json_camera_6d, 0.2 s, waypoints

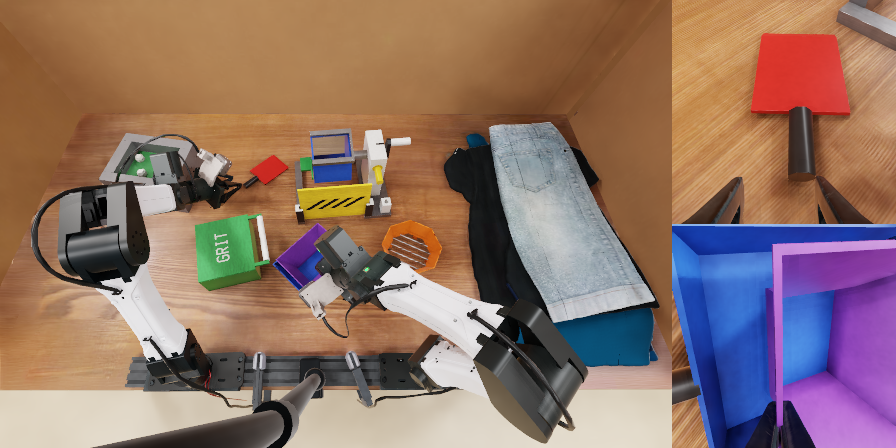R -14 111 772, -34 10 94, -62 -77 -15, 2. L -284 -115 917, 55 -27 79, 74 60 -31, 35. Camera 805, 0 -46 -89
{"right": {"position": [-0.014, 0.111, 0.772], "rotation": [-0.704, 0.634, -0.320, -0.624, -0.768, -0.147], "gripper": 0.002}, "left": {"position": [-0.284, -0.115, 0.917], "rotation": [0.389, -0.751, -0.534, 0.738, 0.601, -0.307], "gripper": 0.035}}

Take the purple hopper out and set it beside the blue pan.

{"right": {"position": [-0.012, 0.115, 0.774], "rotation": [-0.704, 0.634, -0.321, -0.630, -0.766, -0.130], "gripper": 0.000}, "left": {"position": [-0.277, -0.108, 0.920], "rotation": [0.389, -0.747, -0.539, 0.715, 0.614, -0.335], "gripper": 0.034}}
